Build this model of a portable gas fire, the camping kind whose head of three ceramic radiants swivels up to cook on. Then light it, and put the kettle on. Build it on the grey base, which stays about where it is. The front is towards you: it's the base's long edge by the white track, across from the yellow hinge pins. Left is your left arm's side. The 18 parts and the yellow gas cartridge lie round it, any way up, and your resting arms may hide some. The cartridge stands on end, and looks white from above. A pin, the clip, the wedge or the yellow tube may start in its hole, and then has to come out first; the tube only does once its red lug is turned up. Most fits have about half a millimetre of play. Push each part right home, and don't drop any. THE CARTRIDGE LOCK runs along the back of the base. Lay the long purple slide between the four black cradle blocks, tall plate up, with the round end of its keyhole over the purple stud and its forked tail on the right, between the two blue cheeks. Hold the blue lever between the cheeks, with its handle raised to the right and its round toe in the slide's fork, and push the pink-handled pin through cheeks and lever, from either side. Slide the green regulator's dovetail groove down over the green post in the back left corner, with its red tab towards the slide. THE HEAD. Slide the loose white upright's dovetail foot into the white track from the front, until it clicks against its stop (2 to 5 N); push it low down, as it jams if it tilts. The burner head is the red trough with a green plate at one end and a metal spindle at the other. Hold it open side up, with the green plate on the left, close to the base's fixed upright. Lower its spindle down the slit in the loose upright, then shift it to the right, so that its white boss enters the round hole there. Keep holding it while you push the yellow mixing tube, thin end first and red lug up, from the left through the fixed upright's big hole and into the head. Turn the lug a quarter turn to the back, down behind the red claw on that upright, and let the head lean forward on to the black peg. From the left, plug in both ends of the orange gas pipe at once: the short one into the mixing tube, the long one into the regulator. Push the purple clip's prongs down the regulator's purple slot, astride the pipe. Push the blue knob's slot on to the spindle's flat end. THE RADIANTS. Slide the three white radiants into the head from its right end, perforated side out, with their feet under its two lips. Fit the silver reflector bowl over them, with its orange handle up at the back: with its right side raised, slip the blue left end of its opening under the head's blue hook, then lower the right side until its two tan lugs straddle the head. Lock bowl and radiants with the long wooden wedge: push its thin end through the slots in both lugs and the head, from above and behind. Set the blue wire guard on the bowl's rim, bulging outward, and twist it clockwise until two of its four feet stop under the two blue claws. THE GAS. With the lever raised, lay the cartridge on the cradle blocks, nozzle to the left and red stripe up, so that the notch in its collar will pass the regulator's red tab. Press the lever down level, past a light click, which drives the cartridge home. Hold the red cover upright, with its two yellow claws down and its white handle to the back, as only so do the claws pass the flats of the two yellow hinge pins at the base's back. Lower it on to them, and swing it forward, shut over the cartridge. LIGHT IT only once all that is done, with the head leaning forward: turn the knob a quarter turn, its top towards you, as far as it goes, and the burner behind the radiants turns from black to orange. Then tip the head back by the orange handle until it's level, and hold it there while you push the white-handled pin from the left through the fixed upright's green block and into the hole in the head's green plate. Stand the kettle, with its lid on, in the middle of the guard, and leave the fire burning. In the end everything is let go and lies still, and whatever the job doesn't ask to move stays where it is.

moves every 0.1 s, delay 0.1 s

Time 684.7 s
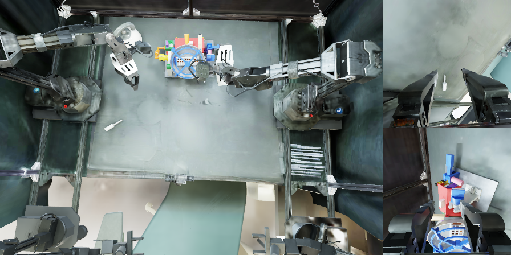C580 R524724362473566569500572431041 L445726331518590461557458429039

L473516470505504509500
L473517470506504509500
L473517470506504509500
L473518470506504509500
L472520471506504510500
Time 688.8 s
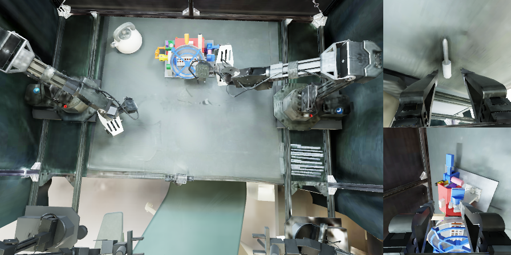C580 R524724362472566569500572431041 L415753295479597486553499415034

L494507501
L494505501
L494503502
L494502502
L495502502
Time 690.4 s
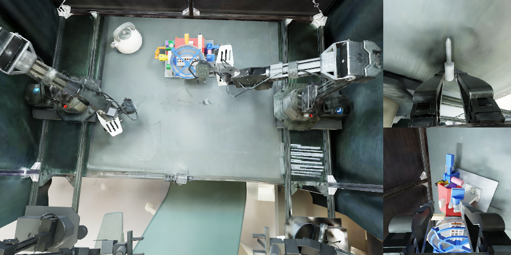C580 R524724362472566569500572431041 L413756295478597487553500415014

L500500500500500500487
L500500500500500500487
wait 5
R500500500499501501500 L501498501501501500490
R500498500499503503500 L502497502503502499490
R499495499498507506500 L507492504507507498490
R498491499498510508500 L512487506510510496490
R495486499498513510500 L521480511513513494490
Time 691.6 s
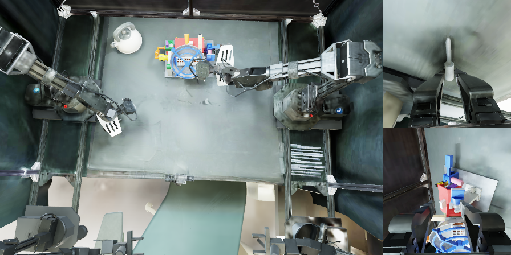C580 R524723362474566570494571430041 L412755297478597494550506413014

R492484499497514512500 L526476515515515494490
R490483499497515512500 L531474519515515494490
R489485500497514512500 L533474521515514494490
R491490500498510508500 L528480516511510495490
R490492501498509507500 L528480517510510495490
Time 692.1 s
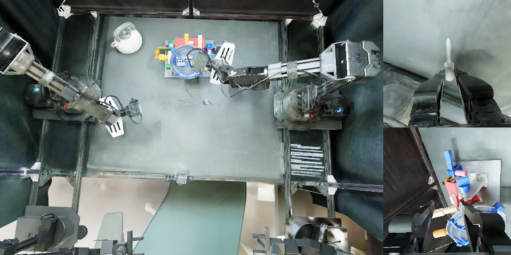C580 R522717362477565573470566431041 L420747304484597517533521408014

R489491501497511508500 L530479520511511495490
R489491501497511508500 L531479520511510495490
R488491501498510508500 L532478521511510495490
R487491502498510508500 L534477524511510495490
R486492501498510508500 L535477524511509495490
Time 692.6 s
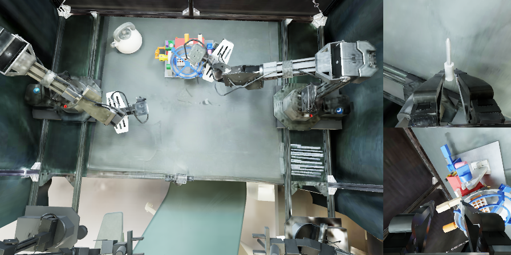C580 R518713362480564574452559436041 L432739313494593536519536409014

R486491502498511508500 L535477525511509495490
R486491502498511508500 L536476526511509495490
R486491502498510508500 L536476526511509495490
R485491503498511509500 L536476526512510495490
R484491504497511509500 L536476526512510495490
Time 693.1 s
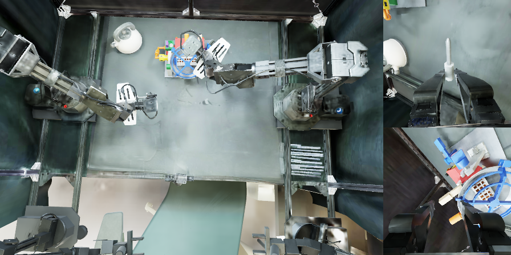C580 R513709363484564575435551443041 L444731323505586551508550414014

R485492504497511508500 L534476525511510495490
R485492505498511509500 L535476525512510494490
R485493507498513510500 L536475526513511494490
R487493506498511508500 L532478522511509494490
R487493507498512509500 L532478523512510494490
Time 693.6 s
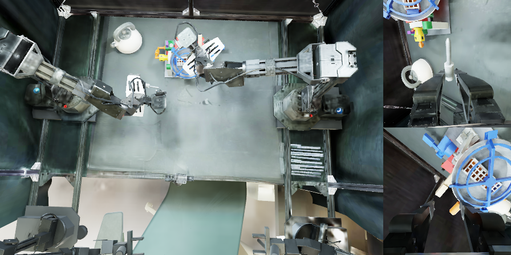C580 R507706363487565575421539453041 L457723334518575563497565424014

R487493509497513510500 L532478523513512494490
R490495509498511508500 L526480518511509494490
R490495509498511508500 L522482516512509495490
R490497509498512508500 L520484515512510495490
R490496508498511508500 L517488514511510496490
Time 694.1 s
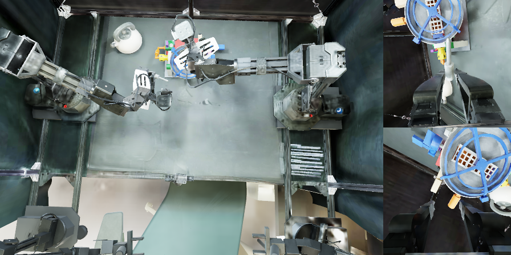C580 R502705364491566574411528465041 L467717341533563571491577436014

R490497509498513509500 L514489512512510496490
R490498510498514510500 L512489511513510496490
R493498509498510508500 L509491508509507496490
R494499509498510508500 L506493504506505497490
R494500509498512509500 L504494503505503497490
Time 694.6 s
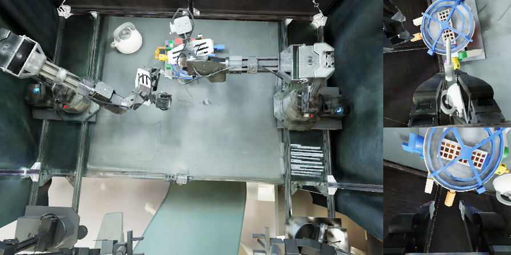C580 R499705366495568573403515479041 L471715344545550574486586450014

R495501508498511508500 L503494502504503497490
R496502508498511508500 L503494502502502498490
R497503509498512509500 L503495501
R498502509499510507500 L503494500
R499501509499507505500 L503494500
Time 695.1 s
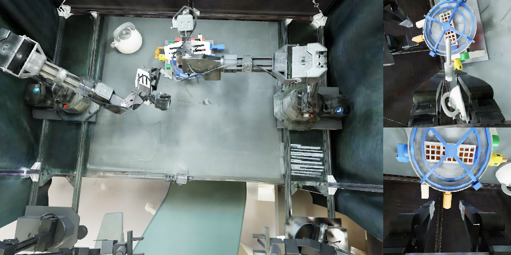C580 R497707367498570572400503494041 L472715345547548574486587453014

R499499508500504503500 L503494500
R499498507500502502500 L503494500
R499497506 L502496500
R500497506 L501496500
R500497506 L501497500
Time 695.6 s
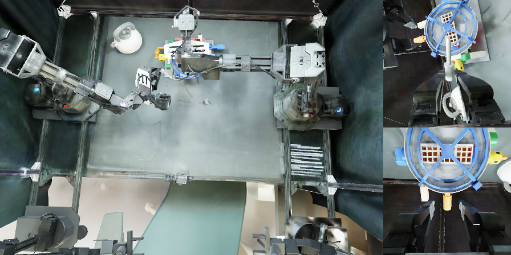C580 R497707367499570571400500498041 L472714345548547574486588454014

R500498506 L501498500
R499498503
R499498501
hold
hold
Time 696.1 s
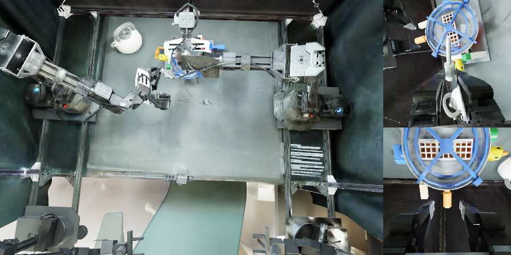C580 R496707369499570571400499499041 L472713345548547574487588454014

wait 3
R500502501
R500504503
R500508507501500499500
R500511510
R501513512
R502512511
R503512509
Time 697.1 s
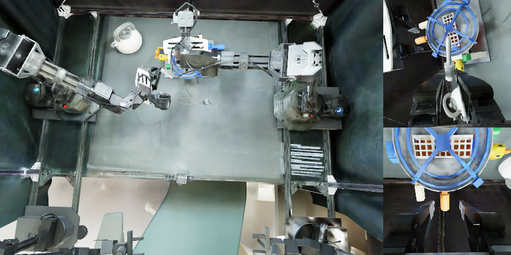C580 R495709372498569572400499498041 L472713345548547574487588454014

R503510506
R504511505500499498490
R504510506500500498490
R504510506500500498494
R503509504
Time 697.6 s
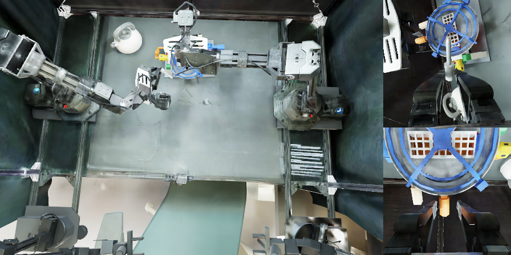C580 R495712375498569572400499498032 L473713345548547574487588454014

R503507503
R503506501
R504506501
R504505501
R504505500
R504504500
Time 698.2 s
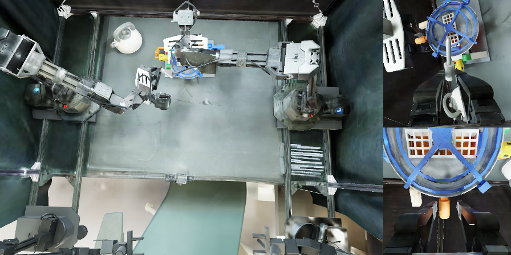C580 R495713376498569572400499498032 L472713345548547574487588454014

R503503500
hold
hold
hold
hold
R500500500500500500468
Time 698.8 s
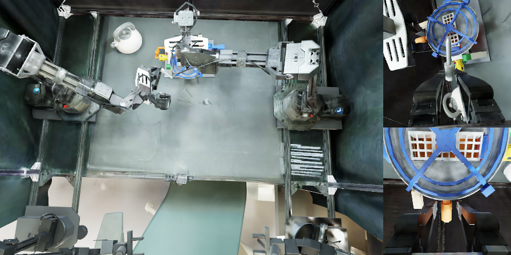C580 R496714376499569572400501498032 L472713345548547574487588454014

R500499500500500500468
R500500500500500500482
R499499500500500500487
R499499500500500500487
R499499500500500500487
R500500500
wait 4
R499500501498500500490 L499501500500498501490
R499501503496500500490 L498502501499496502490
